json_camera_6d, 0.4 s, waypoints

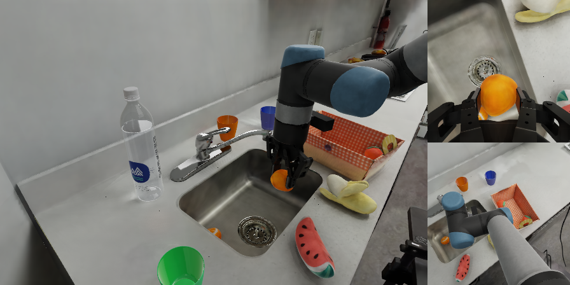R 172 84 608, 0 88 47, 43 42 -80, 44. Camera 457, -1 -86 -51
{"arm": {"position": [0.172, 0.084, 0.608], "rotation": [0.902, -0.200, 0.383, 0.432, 0.422, -0.797], "gripper": 0.044}}

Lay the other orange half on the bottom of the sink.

{"arm": {"position": [0.071, 0.233, 0.616], "rotation": [0.888, -0.211, 0.409, 0.460, 0.427, -0.778], "gripper": 0.004}}
